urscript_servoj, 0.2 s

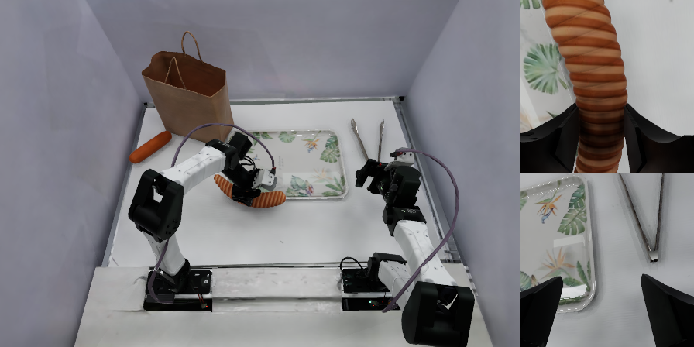R joints -8 51 23 4 -8 11, 306 -316 144, 91 2 -41, -8 -97 -22, 83. L joints -31 103 74 -54 34 69, 257 75 85, -21 -55 -81, -97 22 10, 42. Camera -162 32 969, 50 1 -87, -1 -100 -2
servoj([-0.1408, 0.8854, 0.4043, 0.0676, -0.1469, 0.1876]) # right
rq_move(0) # right
servoj([-0.5355, 1.7916, 1.2884, -0.9403, 0.5926, 1.1966]) # left
rq_move(125) # left

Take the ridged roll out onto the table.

servoj([-0.6344, 1.7763, 1.3175, -0.9045, 0.6078, 1.0482]) # left
rq_move(158) # left
